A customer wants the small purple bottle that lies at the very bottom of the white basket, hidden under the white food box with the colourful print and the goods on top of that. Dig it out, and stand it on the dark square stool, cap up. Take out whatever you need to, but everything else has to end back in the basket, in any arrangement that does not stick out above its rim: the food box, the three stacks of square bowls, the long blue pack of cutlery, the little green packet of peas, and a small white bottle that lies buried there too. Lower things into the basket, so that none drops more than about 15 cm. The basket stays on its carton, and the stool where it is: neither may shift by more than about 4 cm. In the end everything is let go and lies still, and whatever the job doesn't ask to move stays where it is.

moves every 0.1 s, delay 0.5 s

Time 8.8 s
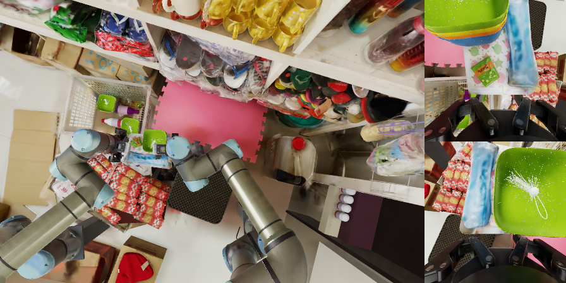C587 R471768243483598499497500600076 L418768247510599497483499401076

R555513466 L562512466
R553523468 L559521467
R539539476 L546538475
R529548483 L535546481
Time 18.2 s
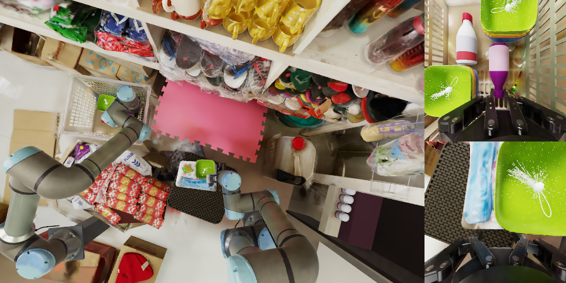C587 R521814216491600500497500600076 L403843304490599492513509599024

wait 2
L503491500
L506481499
L507462500
L506449500
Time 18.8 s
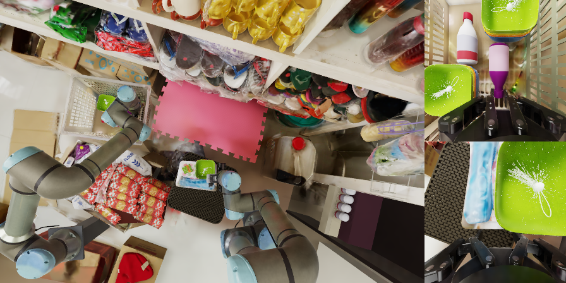C587 R521814216491600500497500600076 L403843304490599492512509599024

L502437500501500500490
L501432500502500500490
L499424501507500500490
L498419502512500500490
L498415501515500500490
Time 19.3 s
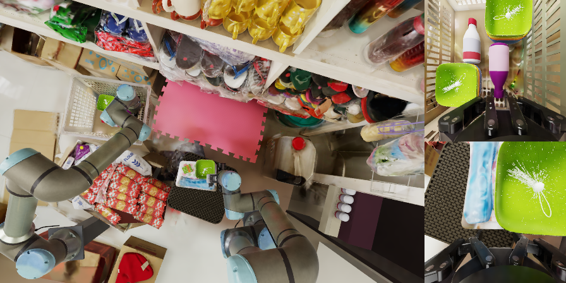C587 R521814216491600500497500600076 L405832304490599492512509599024

L499414501515500500490
L506418488516500498490
L512421477518500497490
L524439455521496488490
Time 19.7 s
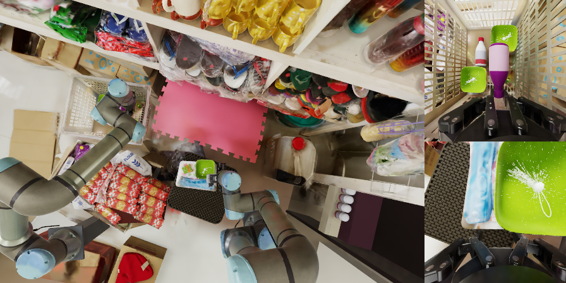C587 R521814216491600500497500600076 L404806304490599499512502599024

L532453444522493480490
L539475431521492475490
L541483430520493477490
L541491427519494478490
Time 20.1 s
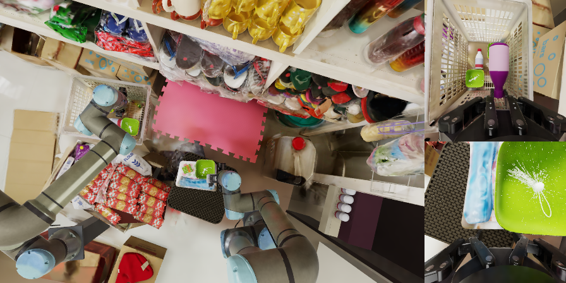C587 R521814216491600500497500600076 L406776300491598519512482598024

L541491427519494478490
L542493427519494477490
L542494428520493477490
L542497428520493477490
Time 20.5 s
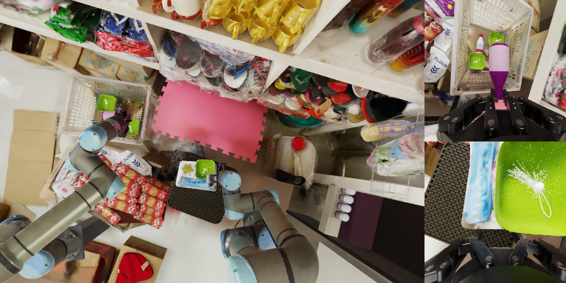C587 R521814216491600500497500600076 L419764278513588545495455589024

L543500428520493477490
L543505430512494475490
L543507432503496472490
L543511435497498470490
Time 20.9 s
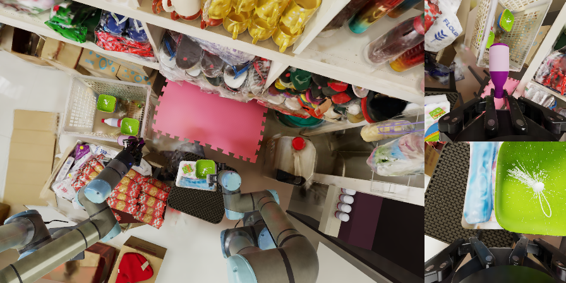C587 R521814216491600500497500600076 L435761251531567567473438574024

L544514435496498469490
L544518437496498469490
L545519438495498468490
L544520439496498468490
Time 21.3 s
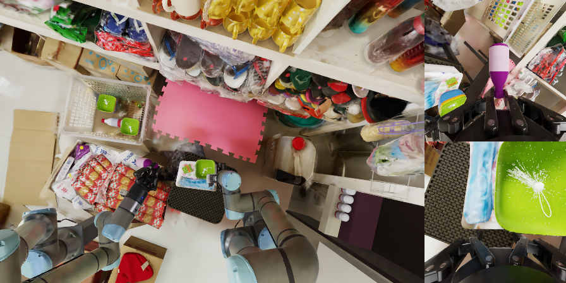C587 R521814216491600500497500600076 L452762226542543580448439560024

L544521439496498468490
L535524450497498474490
L527527461497499480490
L513526481498499490490
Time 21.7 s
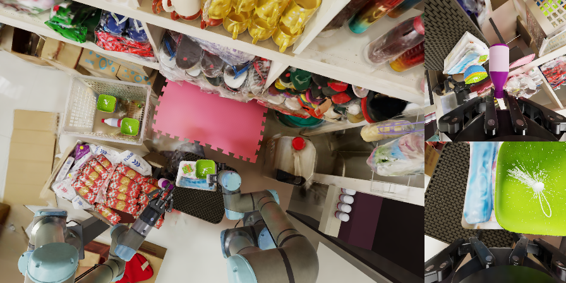C587 R521814216491600500497500600076 L469767203554527580427467560024

L506525491499500496490
L500515500
L500507500
hold
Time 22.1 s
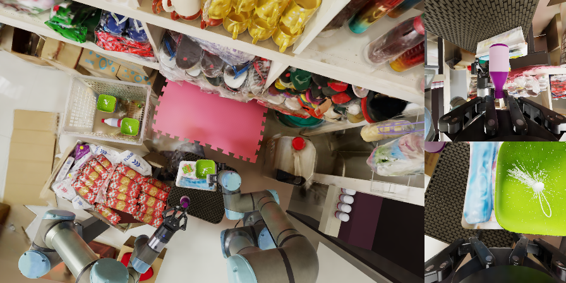C587 R521814216491600500497500600076 L483776184559510580419497559024

hold
L500508500
L500516500
L500524500499500501490
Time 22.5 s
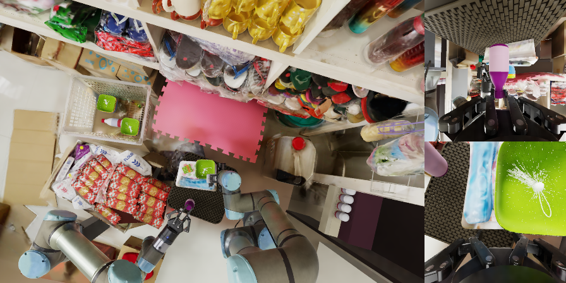C587 R521814216491600500497500600076 L484782182559508580419500559024

L500526500
L500522500
L500518500
L500509500
L500504500
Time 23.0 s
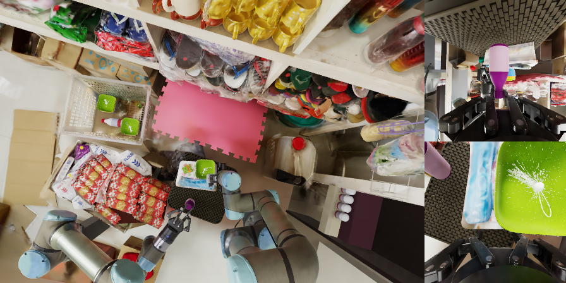C587 R521814216491600500497500600076 L484787182559509580419500559024

hold
hold
L499500500500500500532
L499500500500500500532
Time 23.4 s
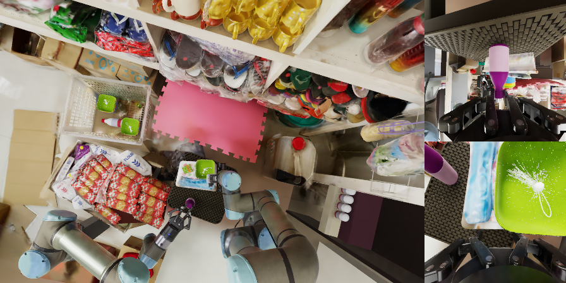C587 R521814216491600500497500600076 L484794182559510580419500559024

L496492495500500500532
L492485489500500500522
L486476486494498499511
L483473488488497498500
